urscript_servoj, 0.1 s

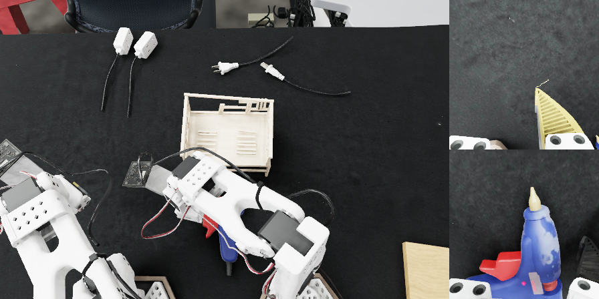R joints -46 12 16 63 -59, 144 30 19, 0 0 -100, 97 -24 0, 47. L joints -37 -40 43 76 -72, 126 195 79, 16 12 -98, 78 -62 5, 11. Camera -10 -7 545, 43 -1 -90, -1 -100 0
servoj([-0.8062, 0.2040, 0.2786, 1.0942, -1.0224]) # right
rq_move(148) # right
servoj([-0.6541, -0.7044, 0.7480, 1.3216, -1.2501]) # left
rq_move(230) # left

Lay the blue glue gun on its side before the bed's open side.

servoj([-0.8148, 0.1488, 0.2179, 1.2277, -1.0327]) # right
rq_move(147) # right
servoj([-0.6538, -0.7065, 0.7583, 1.3225, -1.2496]) # left
rq_move(228) # left
